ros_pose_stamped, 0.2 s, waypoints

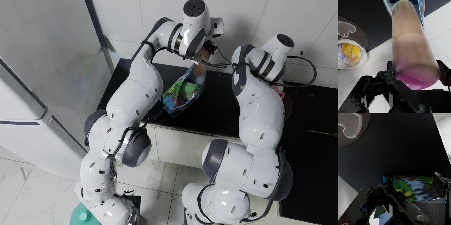R 527 -367 296, 17 19 -97, -77 64 -1, 64. L 646 -196 438, 46 -25 -85, 66 73 15, 67. Camera -121 -50 1087, 53 2 -85, 2 -100 -1
right_pose: {position: {x: 0.5270, y: -0.3666, z: 0.2963}, orientation: {x: -0.420, y: 0.898, z: 0.051, w: 0.118}}
right_gripper: {position: 0.0644}
left_pose: {position: {x: 0.6458, y: -0.1963, z: 0.4376}, orientation: {x: 0.363, y: 0.891, z: -0.028, w: 0.272}}
left_gripper: {position: 0.0670}

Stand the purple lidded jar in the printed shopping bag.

right_gripper: {position: 0.0642}
left_pose: {position: {x: 0.6559, y: -0.2037, z: 0.4102}, orientation: {x: 0.295, y: 0.916, z: -0.003, w: 0.273}}
left_gripper: {position: 0.0274}
